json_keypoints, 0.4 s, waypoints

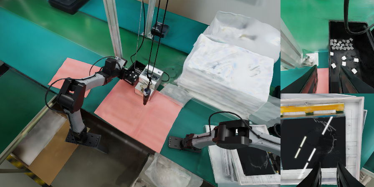R -89 -678 201, 2 -27 -96, -100 -6 0, 25. L 468 97 101, 67 -46 -59, -53 -85 5, 34. Camera -160 -35 974, 46 1 -89, 6 -100 2
{"right": {"points": [-90.9, -645.6, 316.7, -66.1, -676.7, 201.3, -111.1, -679.6, 201.2]}, "left": {"points": [387.9, 151.8, 171.3, 453.8, 74.4, 102.2, 482.4, 119.8, 99.5]}}

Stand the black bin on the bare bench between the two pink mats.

{"right": {"points": [-90.9, -645.6, 316.7, -66.0, -676.7, 201.3, -111.2, -679.6, 201.2]}, "left": {"points": [407.5, 135.6, 127.2, 473.0, 57.7, 57.9, 502.1, 103.9, 55.1]}}
